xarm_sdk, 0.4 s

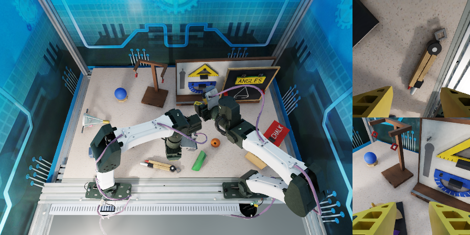R 323 -107 255, 79 50 -35, 53 -85 0, 34. L 147 20 131, -7 10 -99, -99 -12 6, 50. Camera -158 -4 961, 50 0 -87, -1 -100 -1
right.set_servo_cartesian([322.9, -107.1, 254.7, -179.5, -69.5, 31.8])
right.set_gripper_position(308)
left.set_servo_cartesian([147.4, 20.3, 131.2, 176.7, 6.4, -83.4])
left.set_gripper_position(453)

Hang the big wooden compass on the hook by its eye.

right.set_servo_cartesian([320.5, -111.2, 255.8, -179.2, -69.1, 30.9])
right.set_gripper_position(305)
left.set_servo_cartesian([112.3, 29.1, 108.6, 180.8, 18.2, -101.6])
left.set_gripper_position(455)
